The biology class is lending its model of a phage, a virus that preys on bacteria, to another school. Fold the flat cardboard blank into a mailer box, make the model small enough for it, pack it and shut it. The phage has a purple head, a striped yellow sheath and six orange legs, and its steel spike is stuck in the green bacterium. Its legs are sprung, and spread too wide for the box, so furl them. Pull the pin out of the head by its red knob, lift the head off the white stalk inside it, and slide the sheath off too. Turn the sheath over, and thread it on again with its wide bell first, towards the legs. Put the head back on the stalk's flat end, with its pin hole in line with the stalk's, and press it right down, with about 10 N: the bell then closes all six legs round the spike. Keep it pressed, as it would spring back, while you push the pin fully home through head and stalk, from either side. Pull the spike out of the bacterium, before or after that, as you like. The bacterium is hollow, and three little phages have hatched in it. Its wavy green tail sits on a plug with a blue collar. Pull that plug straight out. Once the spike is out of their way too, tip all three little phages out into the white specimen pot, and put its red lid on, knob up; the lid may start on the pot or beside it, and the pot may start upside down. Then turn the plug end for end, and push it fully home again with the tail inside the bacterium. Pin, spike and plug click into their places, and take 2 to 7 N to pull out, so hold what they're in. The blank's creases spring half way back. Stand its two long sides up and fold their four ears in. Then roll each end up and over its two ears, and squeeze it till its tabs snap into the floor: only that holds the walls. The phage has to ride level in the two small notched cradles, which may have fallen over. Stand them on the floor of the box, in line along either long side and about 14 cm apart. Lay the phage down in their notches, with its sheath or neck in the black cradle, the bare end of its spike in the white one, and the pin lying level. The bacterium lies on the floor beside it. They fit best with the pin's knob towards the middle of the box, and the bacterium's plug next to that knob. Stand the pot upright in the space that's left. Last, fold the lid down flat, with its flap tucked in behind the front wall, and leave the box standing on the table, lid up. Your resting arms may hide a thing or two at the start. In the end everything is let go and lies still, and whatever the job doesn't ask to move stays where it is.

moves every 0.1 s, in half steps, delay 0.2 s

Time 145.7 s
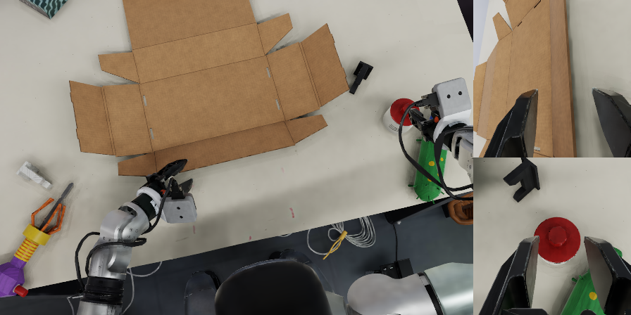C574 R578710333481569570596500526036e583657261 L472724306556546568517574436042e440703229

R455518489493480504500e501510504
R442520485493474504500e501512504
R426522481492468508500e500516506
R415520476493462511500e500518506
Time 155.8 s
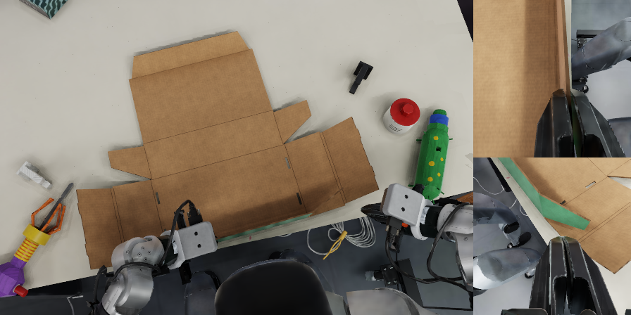C574 R549707284431568525534500594000e588678229 L486723273568570523528504404002e439702223

R470548521500498500500
R473564518
R485570511
R495568503
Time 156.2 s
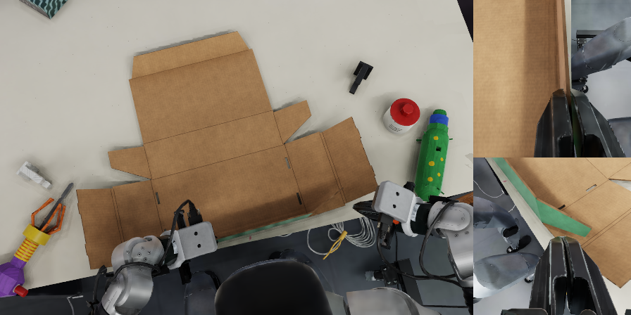C574 R545711286430566525534501594000e587679231 L486723273568570523528504404002e439702223

R497564503
R486542523
R472520545
R460508552
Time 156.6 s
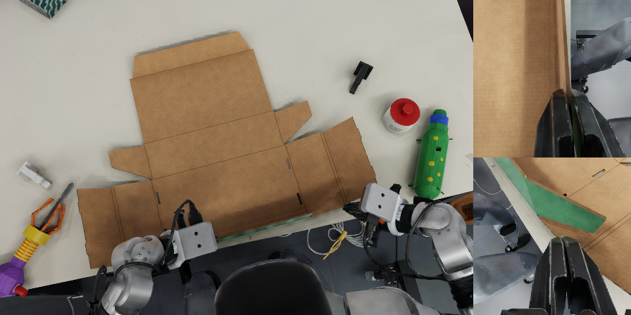C574 R543722288430567525534502594000e587683234 L486723273568570523528504404002e439702223

R456508544
R444508527494498499500
R438508515494498499500
R433506497
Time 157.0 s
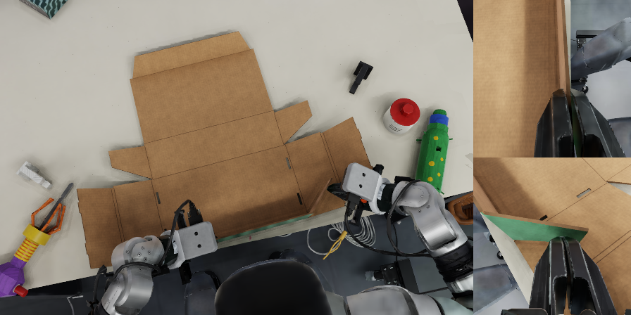C574 R536723297430567525534499594000e585687244 L486723273568570523528504404002e439702223

R429504488
R431504470
R435504457
R470480474
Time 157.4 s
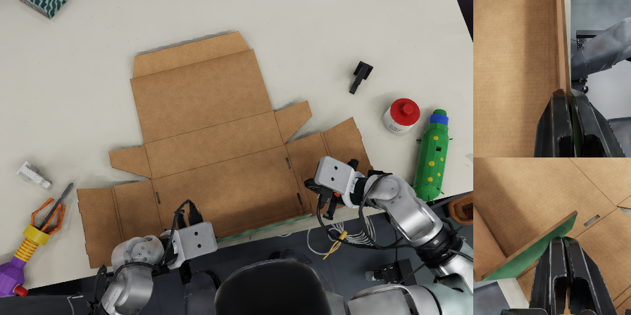C574 R525723298430567525534501594000e582691252 L486723273568570523528504404002e439702223

R501458496
R523440516
R526434521
R522464545499510498500
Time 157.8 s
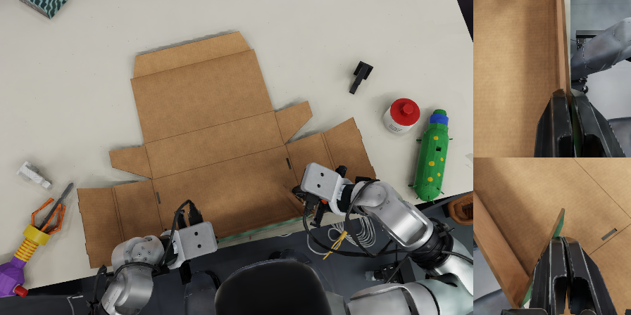C574 R521720295431568523534502594000e581692255 L486723273568570523528504404002e439702223

R520494567494520492500
R516514568492522490500
R518526568488524489500
R521528573489526487500
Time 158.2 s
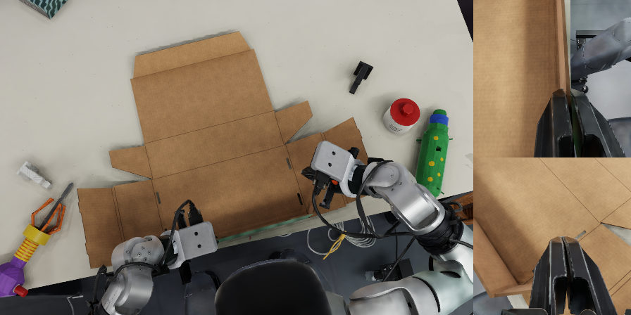C574 R524714303433570526539503592000e580689261 L486723273568570523528504404002e439702223

R521524573491526487500
R523526572491526485500
R524526576491528485500
R522522574493526486500
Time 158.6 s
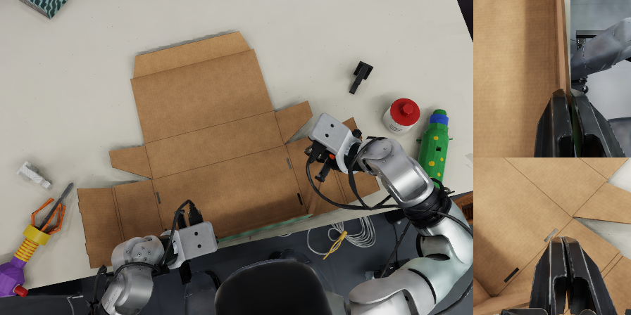C574 R527718314441575529552507585000e576688268 L486723273568570523528504404002e439702223

R522522576493526486500
R523524578492526483500
R522518576493524486500
R524518576493524486500
